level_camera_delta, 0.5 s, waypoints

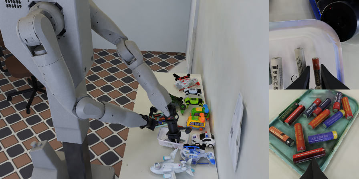R 125 1282 1477, 45 65 61, 81 0 -59, 0. L 249 1277 1287, 22 90 -36, -41 -25 -88, 16. Base. Camera 1303, 0 56 83, 100 0 0

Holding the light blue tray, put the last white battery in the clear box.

R494506496499499501500 L500504500499500500501 B500500500
